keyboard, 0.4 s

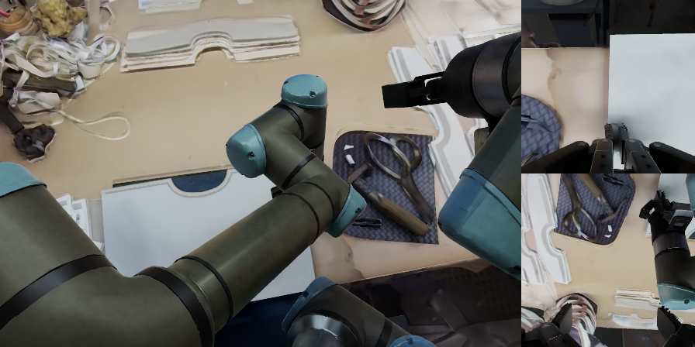R 218 470 299, -8 87 49, -98 2 -20, 88. L 89 850 225, 6 90 -43, -99 0 -14, 9. Camera 899, 0 94 35, 100 0 0

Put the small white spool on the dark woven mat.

L> a1 f1 k1 z17
